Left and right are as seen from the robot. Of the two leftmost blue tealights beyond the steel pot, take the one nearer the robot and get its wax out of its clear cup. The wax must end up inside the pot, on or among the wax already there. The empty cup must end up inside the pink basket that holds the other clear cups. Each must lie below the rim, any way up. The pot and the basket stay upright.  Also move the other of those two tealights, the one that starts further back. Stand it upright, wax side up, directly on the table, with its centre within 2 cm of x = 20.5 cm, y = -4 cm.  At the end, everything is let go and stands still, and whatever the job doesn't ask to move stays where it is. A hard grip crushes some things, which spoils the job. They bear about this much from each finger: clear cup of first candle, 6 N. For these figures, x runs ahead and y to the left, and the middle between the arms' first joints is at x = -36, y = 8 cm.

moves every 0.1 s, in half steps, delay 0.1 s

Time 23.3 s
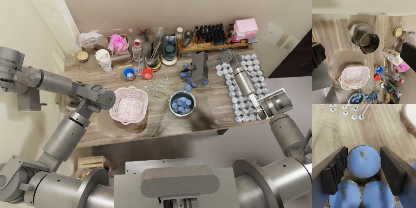C569 R534829422433574505508500600038e624779349 L376742356496595532494468595096e429728349

R500494502
hold
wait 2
R499502490500494500500
R497502480500488500500
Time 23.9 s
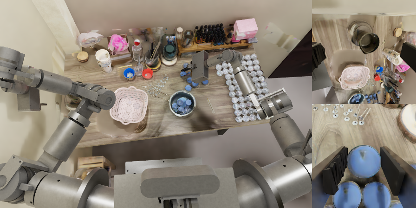C569 R533827422433574504507500600038e624779349 L376742356496595532494468595096e429728349

R495502478500486500500
R494502476502486500500
R494502476502486500500
R495504478500486500500
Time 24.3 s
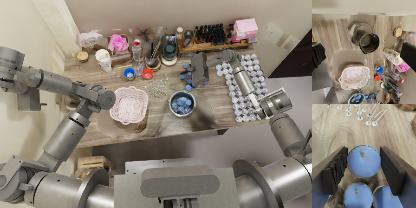C569 R532828417433574498496500600038e623779349 L376742356496595532494468595096e429728349

R495502478500486500500
R496502476500486500500
R493502478500486500500
R493502478500486500500
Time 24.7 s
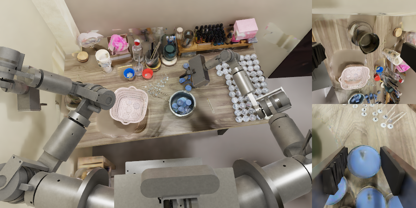C569 R531828411434574490485500599038e622778350 L376742356496595532494468595096e429728349

R495502478500486500500
R495502478500486500500
R493504478500488500500
R495508480500488500500e482502495
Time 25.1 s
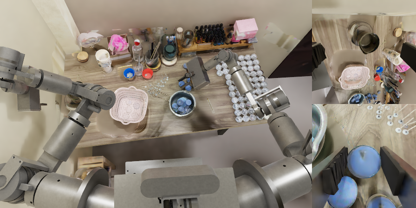C569 R530829406435574483475500597038e620777350 L376742356496595532494468595096e429728349

R497514488500492500500e482502495
R494514494
R500516496
R500516498
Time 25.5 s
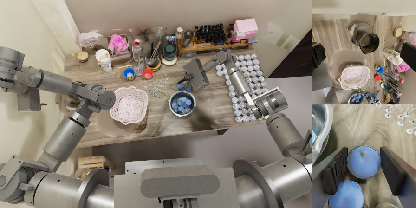C569 R530832404436574480470500595038e618778349 L376742356496595532494468595096e429728349

R500510500500498500514
R500502500500498500509
hold
hold
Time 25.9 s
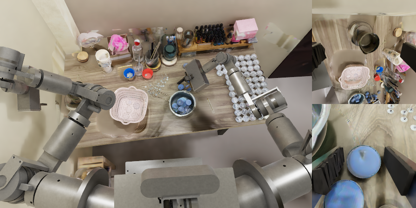C569 R530834404436574480470500595048e617778349 L376742356496595532494468595096e429728349

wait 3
R504490500
R508480502
R520458507
R529436510
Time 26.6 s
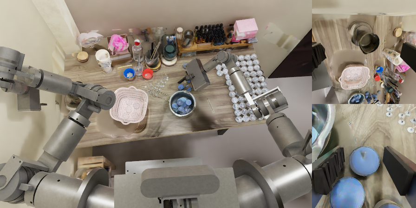C569 R531830404436574479469500595047e619777350 L376742356496595532494468595096e429728349

R533428514
R535424514
R519458509
R504492504
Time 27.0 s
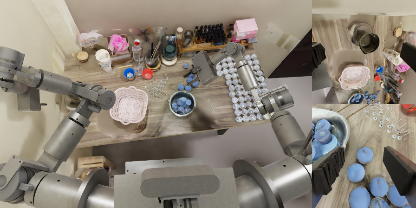C569 R538815406436574479469500595047e624775353 L376742356496595532494468595096e429728349

hold
hold
hold
hold
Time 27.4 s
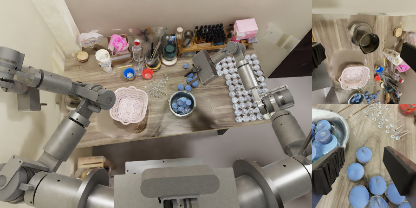C569 R538815406436574479469500595047e624774353 L376742356496595532494468595096e429728349

hold
hold
hold
hold
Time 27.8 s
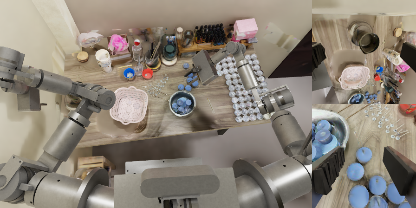C569 R538815406436574479469500595047e624774353 L376742356496595532494468595096e429728349

hold
hold
hold
hold
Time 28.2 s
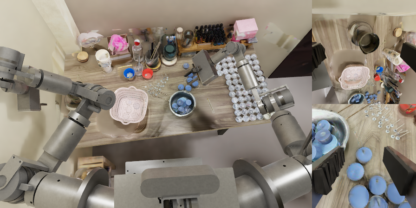C569 R538815406436574479469500595047e624774353 L376742356496595532494468595096e429728349

done
